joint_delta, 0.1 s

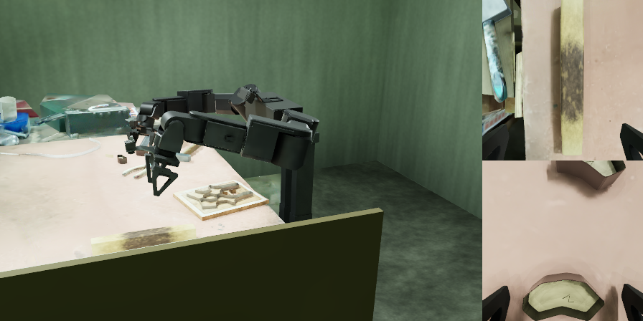R joints -52 73 49 -99 -82 23 68, 534 -353 22, 33 33 -88, 70 -71 0, 89. L joints 108 -59 -93 79 93 17 -84, 638 422 183, 34 -2 -94, -5 -100 0, 89. Torso joints 12. Base. Camera 881 1685 714, -34 -88 -34, -93 36 0

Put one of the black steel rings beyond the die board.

R501500500500501500500497 L500500500500500500500501
